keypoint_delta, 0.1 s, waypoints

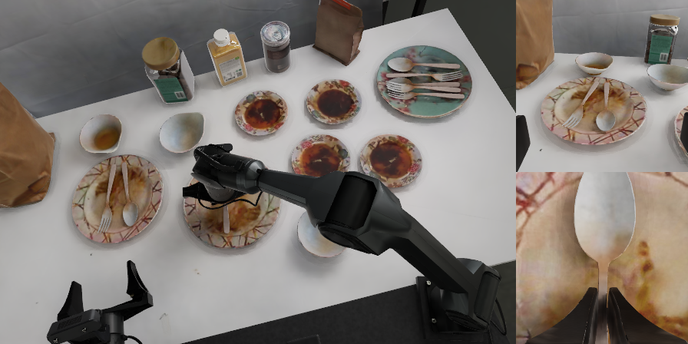R -177 799 321, -11 99 12, 99 10 9, 7. L -363 660 121, -29 19 94, 95 -4 31, 100. Camera 838, -11 90 43, 99 12 0

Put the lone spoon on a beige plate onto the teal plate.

R600465571524503508509500493 L500500500
